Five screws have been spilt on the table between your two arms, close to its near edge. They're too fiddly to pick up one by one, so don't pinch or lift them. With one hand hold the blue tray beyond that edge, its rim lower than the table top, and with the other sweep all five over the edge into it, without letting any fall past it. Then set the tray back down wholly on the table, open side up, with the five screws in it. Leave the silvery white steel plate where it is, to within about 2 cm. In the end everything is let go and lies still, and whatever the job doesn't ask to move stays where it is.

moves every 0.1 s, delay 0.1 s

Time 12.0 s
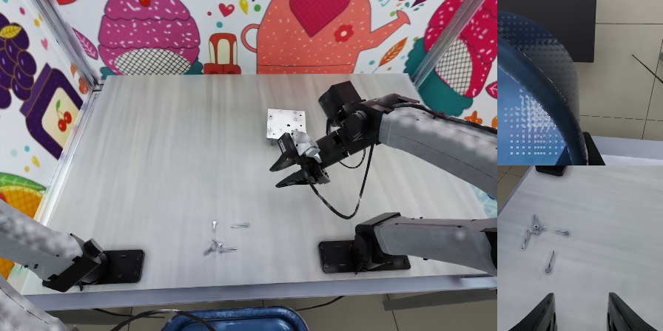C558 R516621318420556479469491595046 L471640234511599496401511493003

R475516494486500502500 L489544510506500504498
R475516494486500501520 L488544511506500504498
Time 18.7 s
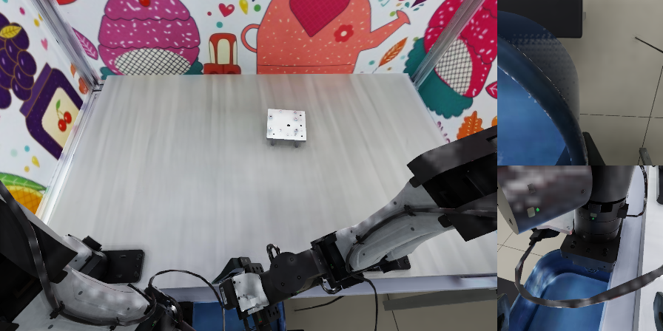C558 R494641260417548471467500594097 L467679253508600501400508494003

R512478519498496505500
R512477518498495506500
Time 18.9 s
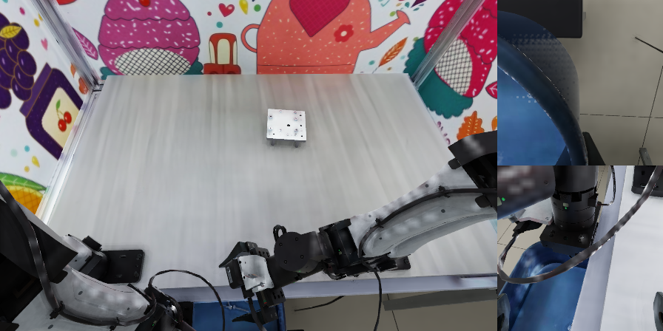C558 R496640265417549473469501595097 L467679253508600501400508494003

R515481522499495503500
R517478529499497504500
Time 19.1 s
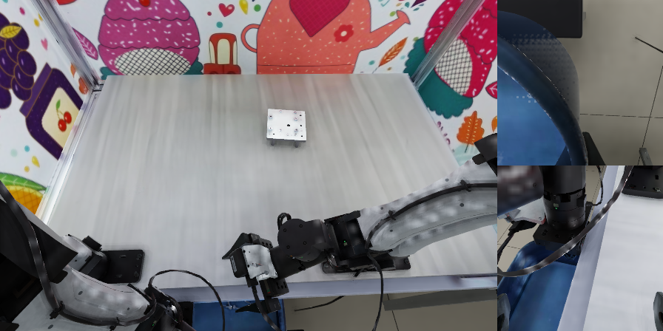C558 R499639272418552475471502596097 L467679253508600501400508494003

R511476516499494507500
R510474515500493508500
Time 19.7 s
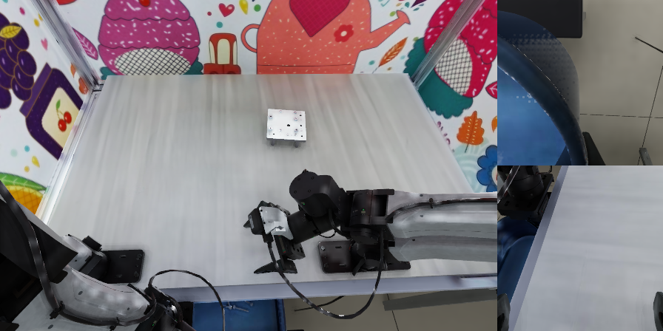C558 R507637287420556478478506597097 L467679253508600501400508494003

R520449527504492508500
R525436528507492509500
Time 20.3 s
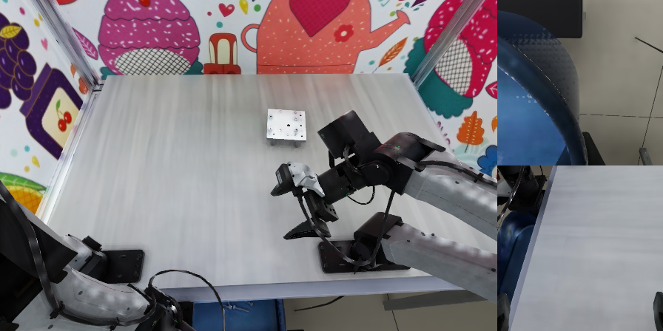C558 R522620298426563476478512597097 L467679253508600501400508494003

R497474502510492513500
R496480500507494511500
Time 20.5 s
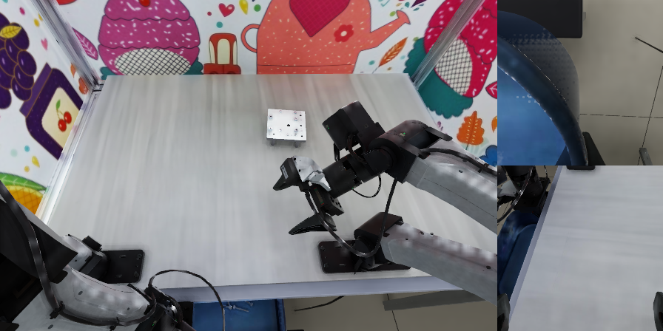C558 R522618299426562475475509597097 L467679253508600501400508494003

R496482499505496510500
R495481499504498509500
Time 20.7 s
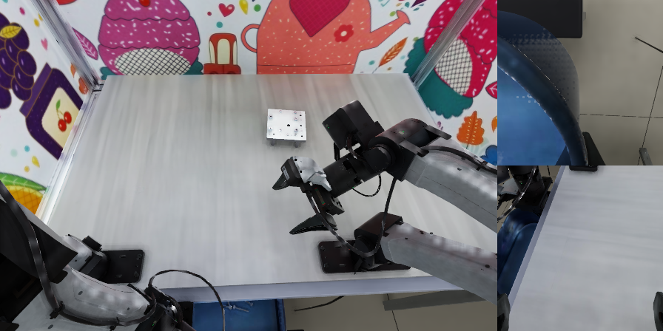C558 R522618299426562475473507596097 L467679253508600501400508494003

R496482499503499509500
R496484500503499508500
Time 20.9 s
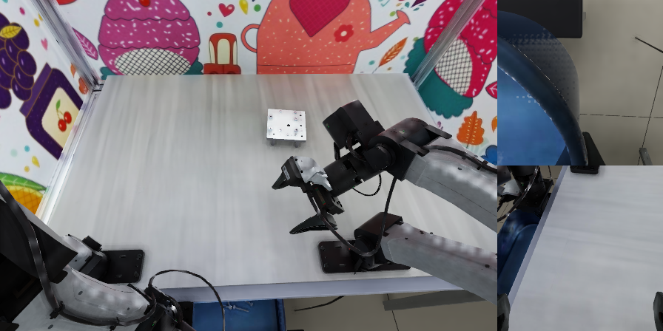C558 R521616299424560475472505596097 L467679253508600501400508494003

R497490500502499505500
R498495499
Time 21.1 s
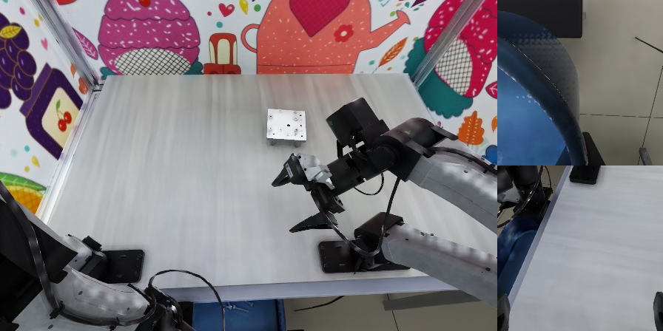C558 R521614299422557475471503596097 L467679253508600501400508494003

R499498500
hold
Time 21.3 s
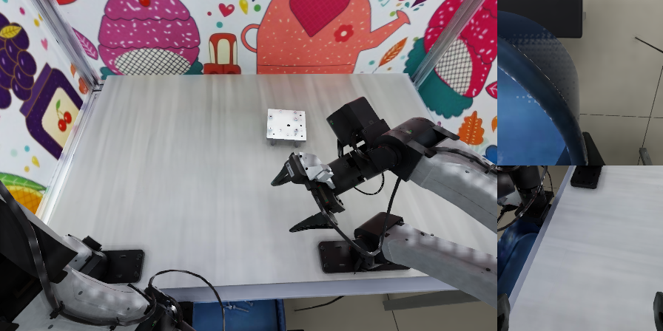C558 R521614299421557475471502596097 L467679253508600501400508494003

hold
hold
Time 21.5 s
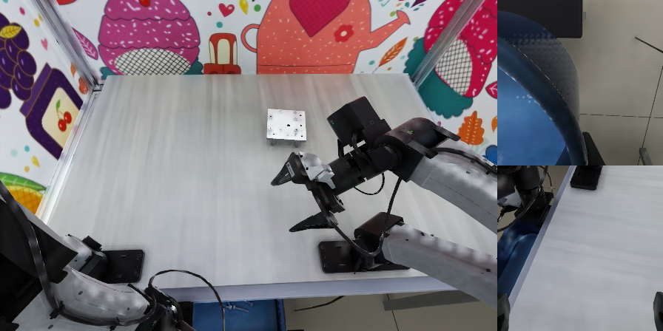C558 R521614299421557475471502596097 L467679253508600501400508494003

L501500491
L501500483
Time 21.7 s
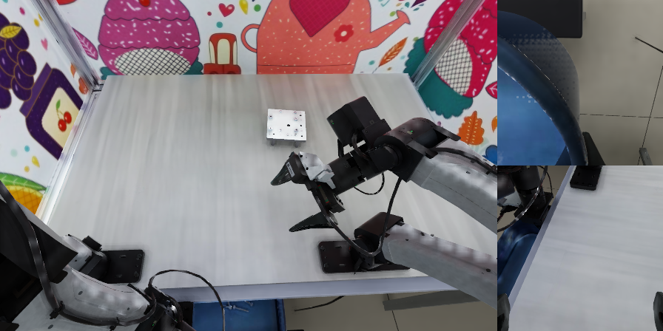C558 R521614299421556475471501596097 L467679252508600501400508494003

L503500469
L507498459
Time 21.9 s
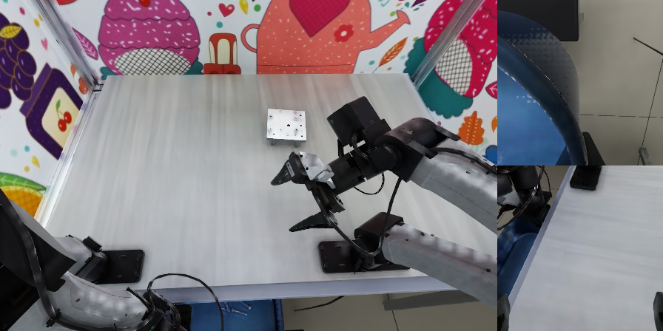C558 R521613299421556475471501596097 L465679249506600502400506496003

L509497467499497498498
L508485472499496498498
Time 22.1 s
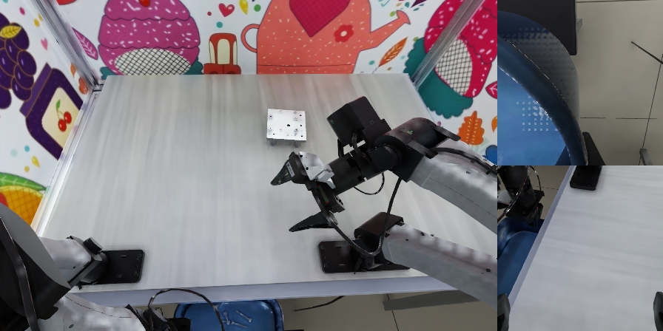C558 R521613299421556475471501596097 L467679242507600500400507497003

L506474476500496499498
L508453478499498498498
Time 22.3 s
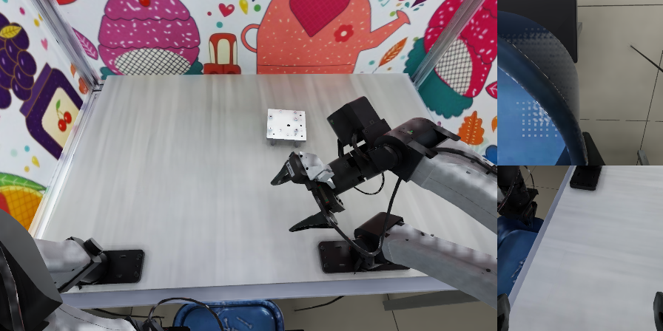C558 R521613299421556475471501596097 L464677241503600504400503496003

L514436480496498495498
L517427482495498493498
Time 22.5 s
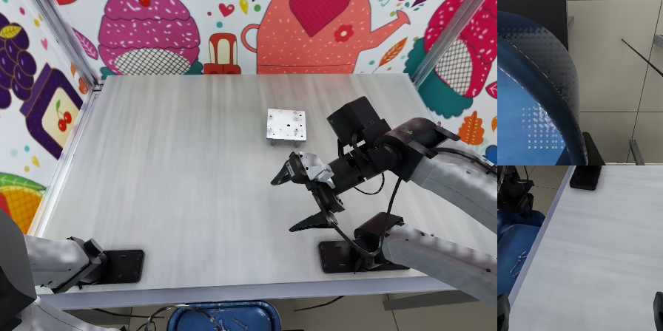C558 R521614299421557475471501596097 L464668240502600505400502495003

L515426485495499493498
L513428491496500494498
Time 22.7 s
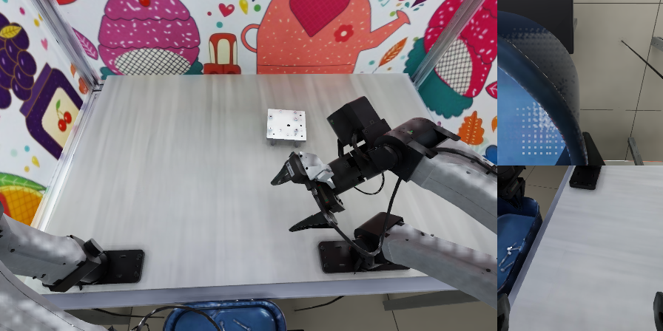C558 R521614299421557475471502596097 L465657239503600504400503494003

L512428495496500494498
L512446509496498494498
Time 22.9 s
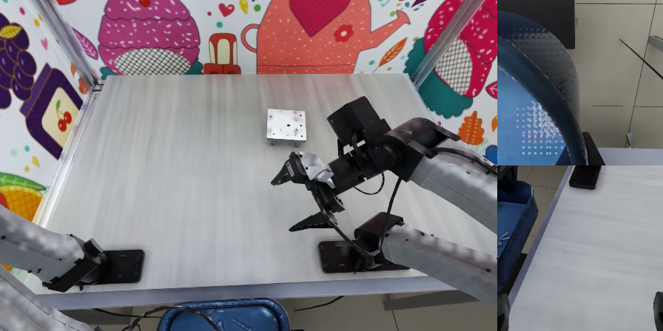C558 R521614299421557476471502596097 L465649239503600505400503494003

L512464522496496494498
L509477534498495496498
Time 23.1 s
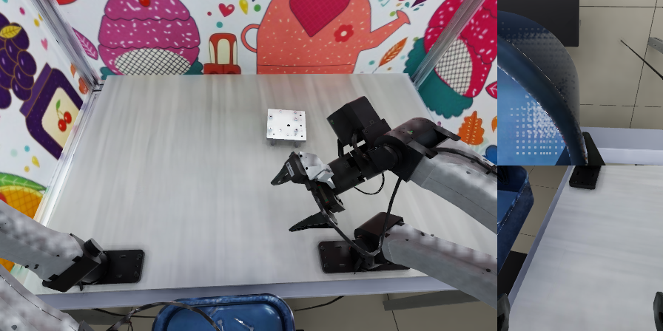C558 R521614299421557476471502596097 L467640242505600502401506491003

L505485539499497497498
L501493542500498498498
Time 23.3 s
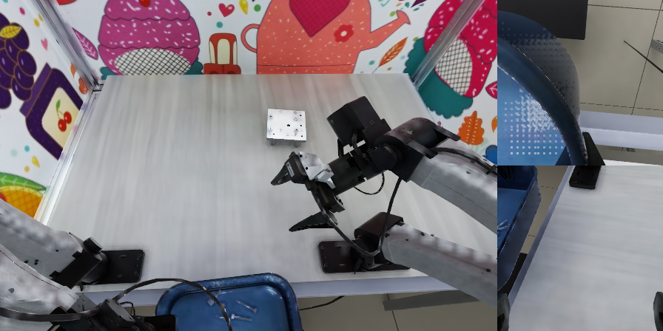C558 R521614299421557476471502596097 L469637248508600501401508486003

L498498545501499500498
L497499530
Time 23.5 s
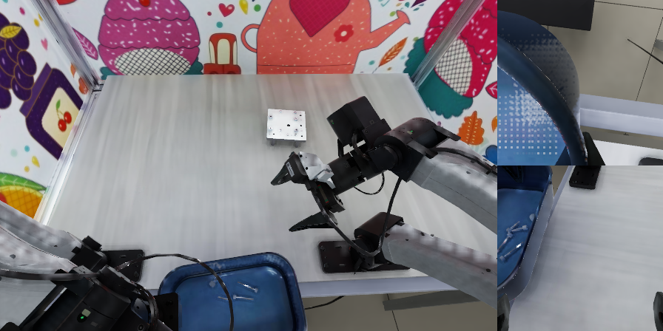C558 R521614299421557476471502596097 L468636256508600502402508481003

L497499529500502500498
L498499534500501500498
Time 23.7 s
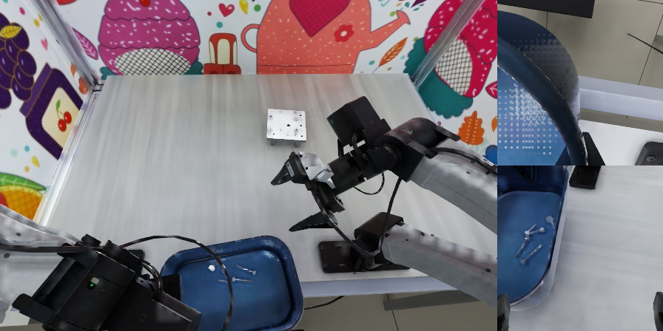C558 R521614299421557476471502596097 L469636260508600502402508481003

L497499542500499500498
L497499528
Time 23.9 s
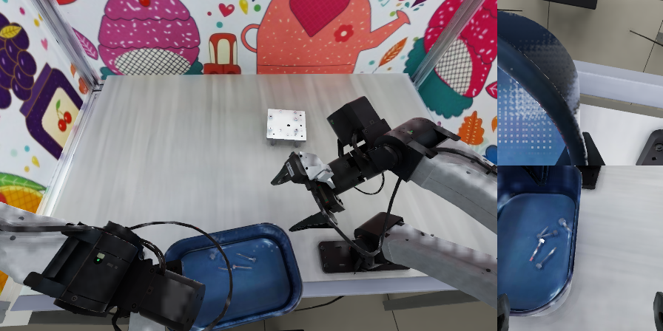C558 R521614299421557476471502596097 L469636268508600503403509476003

L496500527499502501498
L496500532499501501498
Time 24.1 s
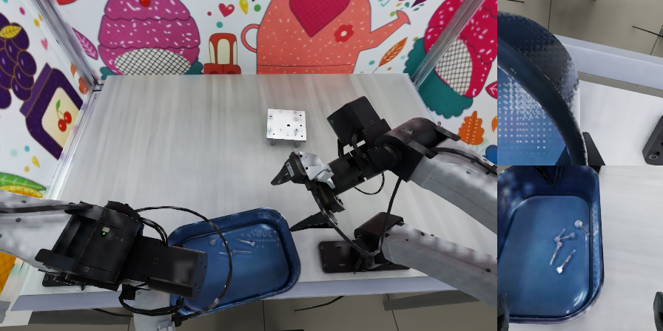C558 R521614299421557476471502596097 L469636272508600503403509475003

L496499539499500501498
L496499525499503500498
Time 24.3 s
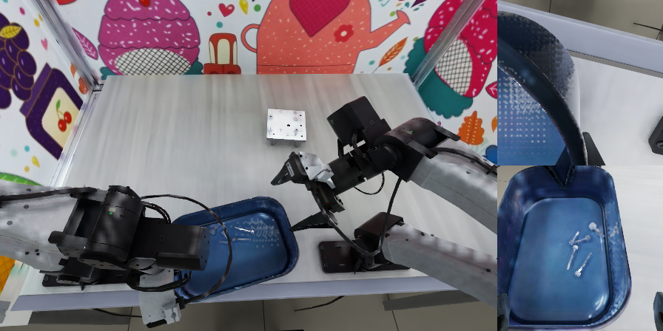C558 R521614299421557476471502596097 L469636280508600504405509470003

L496501524498504500498
L497502529498502500498
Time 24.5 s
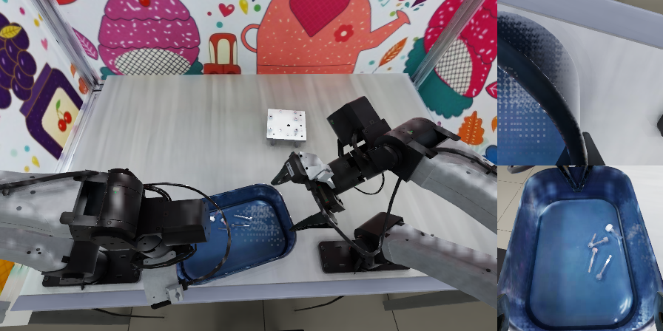C558 R521614299421557476471502596097 L468636284507600504405508470003

L498503534498500500498
L500514527
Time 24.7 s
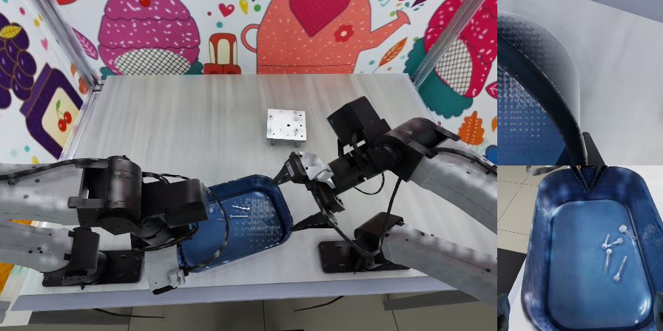C558 R521614299421557476471502596097 L467637291507600505406508466003

L501524521498504500498
L499527509497504500498
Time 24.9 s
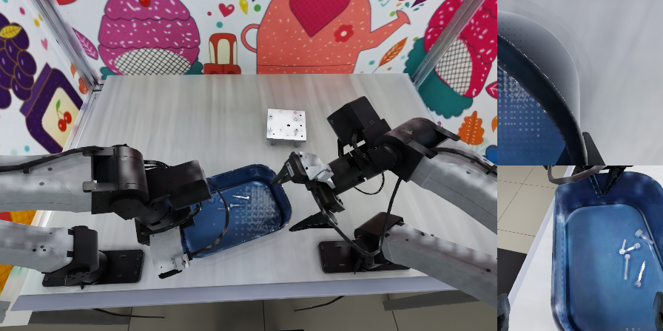C558 R521614299421557476471502596097 L468640296509599506407510466003

L496525501496504502498
L497518496496504501498
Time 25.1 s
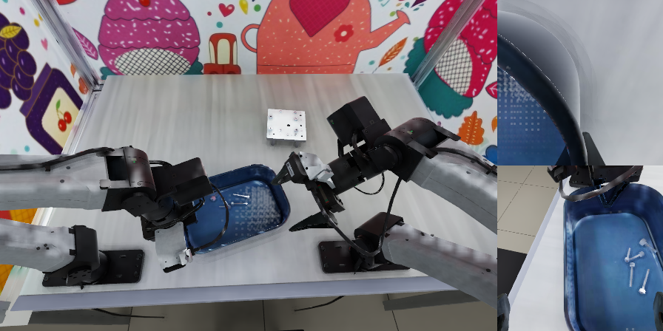C558 R521614299421557476471502596097 L468644297507600506406509467003

L499514496496503500498
L499508495497502499498
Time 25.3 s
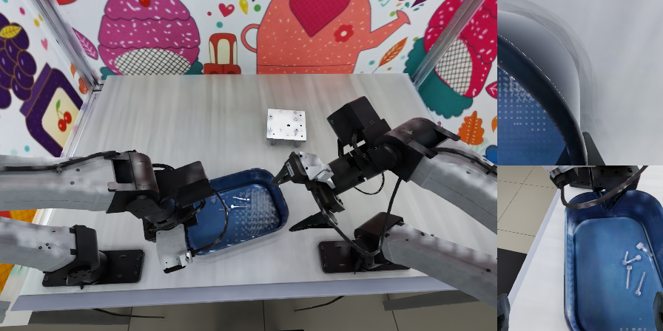C558 R521614299421557476471502596097 L467647297507600505406508468003

L500505496497501499498
L500502496497501499537
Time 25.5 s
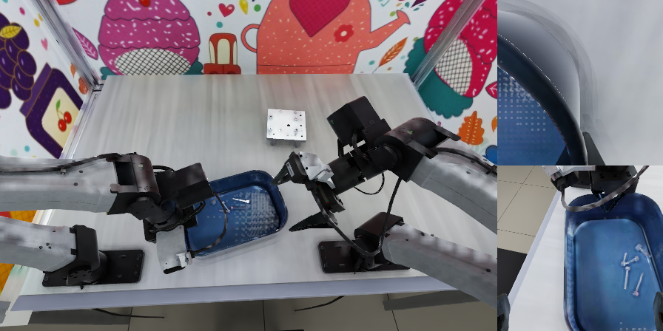C558 R521614299421557476471502596097 L467648297507600505405508469003

L500502496497501500537
L499502495497501500522
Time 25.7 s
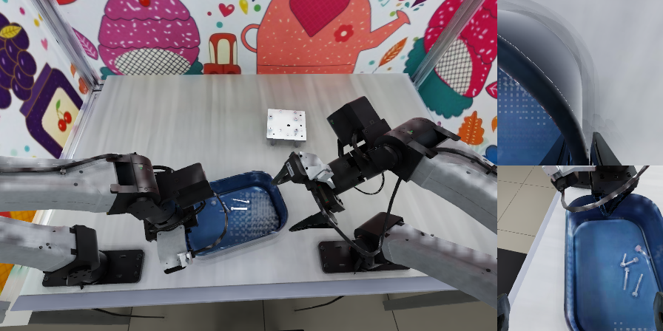C558 R521614299421557476471502596097 L468648297508600505405509469038

L499502495497501500500
L499502496497501500500
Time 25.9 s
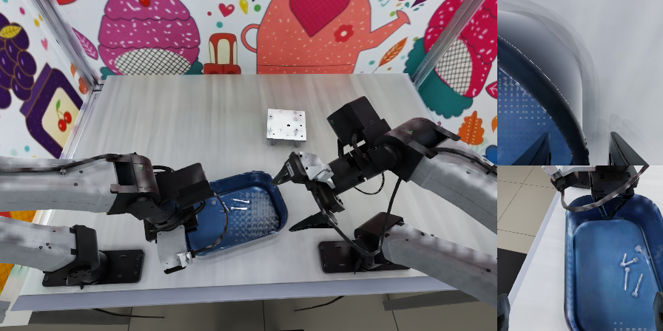C558 R521614299421557476471502596097 L468648297508600505405509469038

L498502497
L498495498
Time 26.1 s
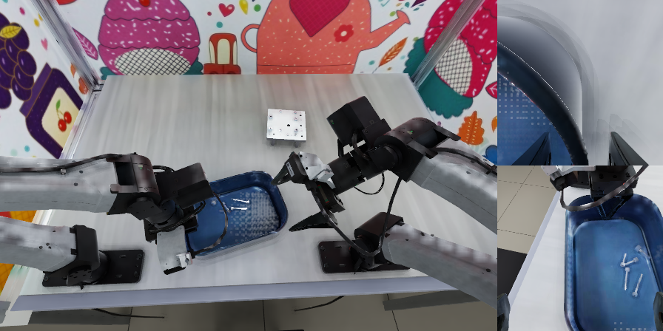C558 R521614299421557476471502596097 L468648297508600503405509469038

L497487498
L498471499
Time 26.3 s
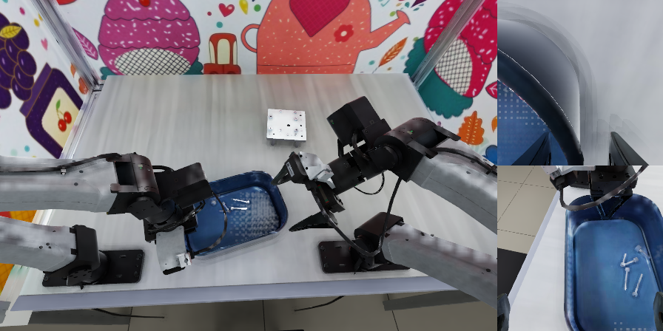C558 R521614299421557476471502596097 L466648295505600501405506469038

L504456503501499497500
L510447510503499494500
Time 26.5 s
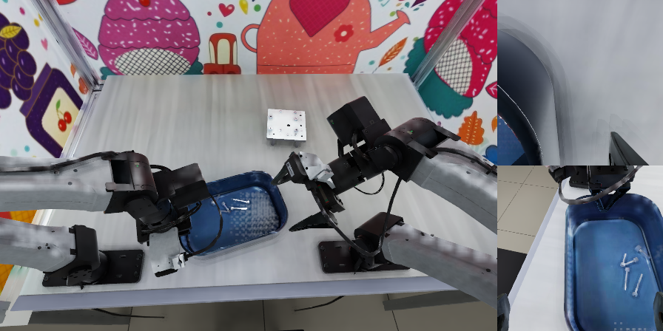C558 R521614299421557476471502596097 L464645295503600500405503469038

L510448515503500494500
L508458515503500495500
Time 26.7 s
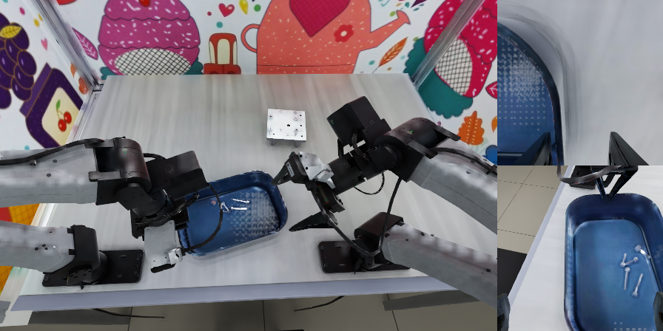C558 R521614299421557476471501596097 L464635296504600500405504468038

L507467514503501495500
L506478509502501496500
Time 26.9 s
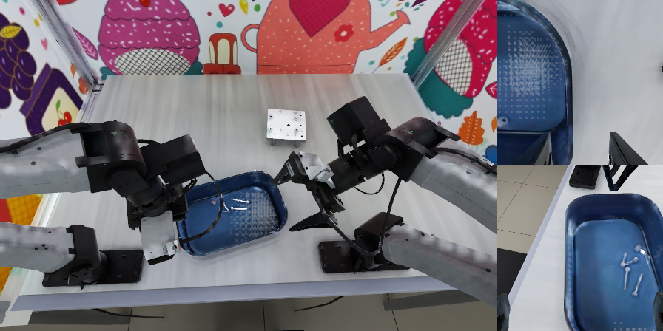C558 R521614299421557476471501596097 L464632298505600501405505468038

L506485506502501496500
L506488504502501497500
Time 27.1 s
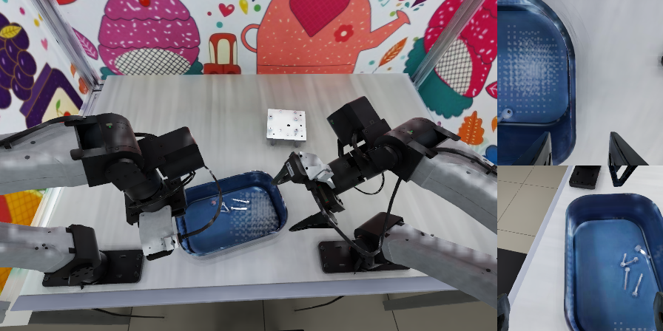C558 R521614299421557476471501596097 L464630299505600501405505468038

L506489504502501497500
L506489504502500497500
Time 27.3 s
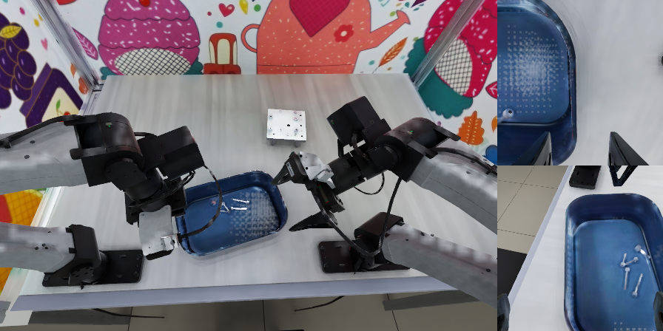C558 R521614299421557476471501596097 L464630299505600501405505469038

L506490504502500497500
L504492503502500497500
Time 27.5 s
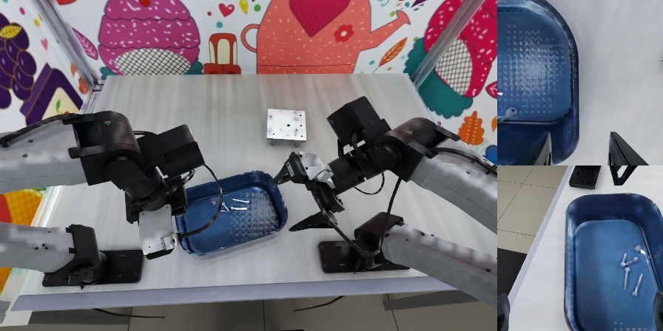C558 R521614299421557476471501596097 L465629299506600501405506469038

L502495502
L501497501
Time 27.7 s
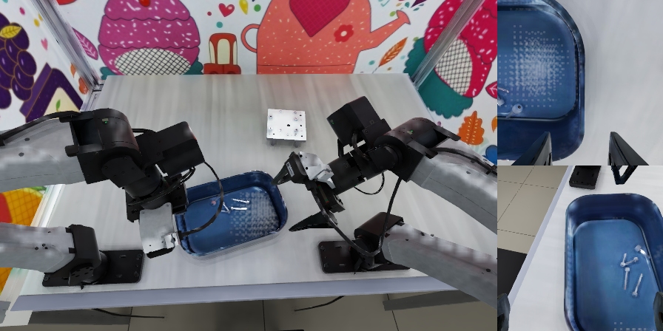C558 R521614299421557476471501596097 L466627299508600502405508469038

hold
hold
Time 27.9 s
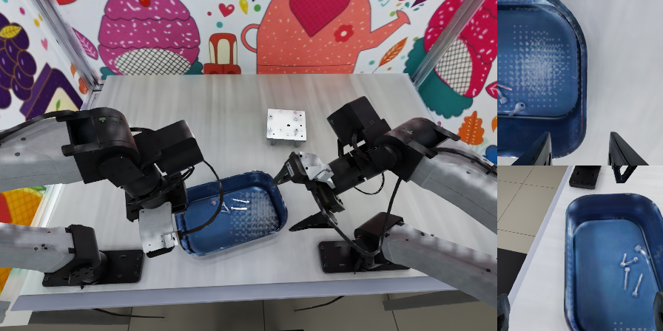C558 R521614299421557476471501596097 L466627299508600503405509469038

hold
hold
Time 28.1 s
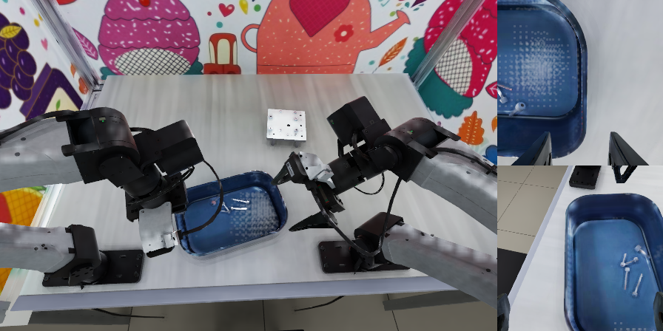C558 R521614299421557476471501596097 L466627299508600503405509469038

hold
hold
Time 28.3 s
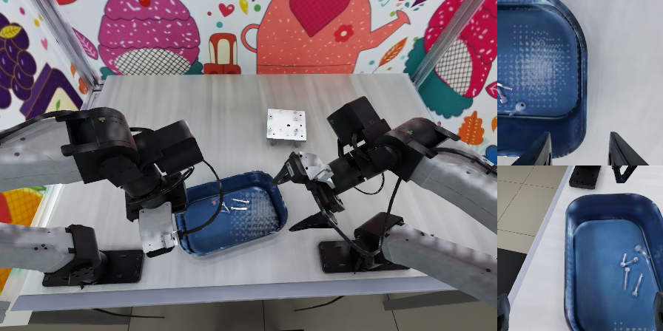C558 R521614299421557476471501596097 L466627299508600503405509469039

hold
hold
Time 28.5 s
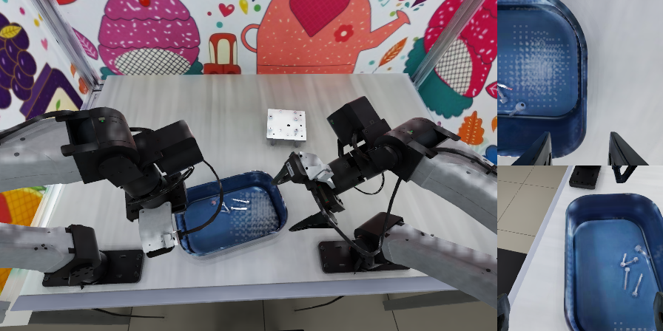C558 R521614299421557476471501596097 L466627299508600503405509469039

hold
hold
